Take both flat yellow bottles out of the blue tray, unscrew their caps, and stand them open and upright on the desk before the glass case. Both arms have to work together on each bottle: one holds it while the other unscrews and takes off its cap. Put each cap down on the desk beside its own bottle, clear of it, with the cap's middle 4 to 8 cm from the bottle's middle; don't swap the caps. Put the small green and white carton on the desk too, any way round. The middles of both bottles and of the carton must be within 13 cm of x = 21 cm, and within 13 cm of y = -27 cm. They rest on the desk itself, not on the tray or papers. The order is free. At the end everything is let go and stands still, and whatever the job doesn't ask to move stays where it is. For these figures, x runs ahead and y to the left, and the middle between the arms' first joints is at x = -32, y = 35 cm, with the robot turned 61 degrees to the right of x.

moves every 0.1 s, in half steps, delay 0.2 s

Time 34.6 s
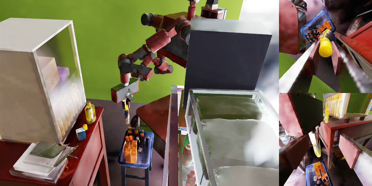C534 R482670520452522415413501550055e552706631 L477687494500600500421500439019e547576489

L490406543500556500490
L500420537500544500490
L500442527499532502490
L501462519499520502490
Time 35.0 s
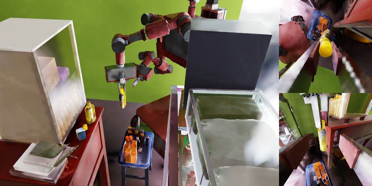C534 R482670520452522415413501550055e552706631 L474667503500600500402501479019e548572492

L502482509500510500490
L499496502
hold
hold
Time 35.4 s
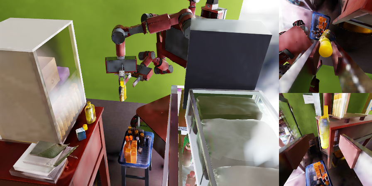C534 R482670520452522415413501550055e551705631 L474662506500600500401500488019e550570493

hold
R486504475
R473510450
R473508450
R475508457
R478508462
